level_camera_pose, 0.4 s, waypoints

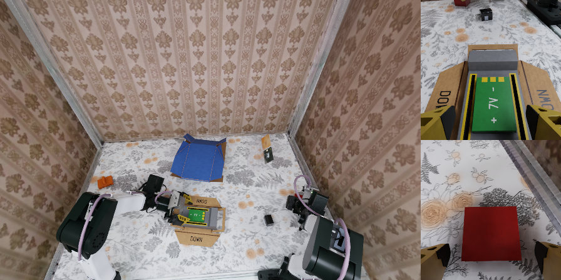R 403 858 390, 24 72 65, 94 0 -35, 80. L -104 822 345, 90 42 -9, -11 1 -99, 68. Camera 896, -1 74 67, 100 1 0
R601715347524572565594500465080 L474706336590542491489501401068

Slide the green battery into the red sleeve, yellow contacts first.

R601718348523571566594501466080 L474710335590542491490499400068
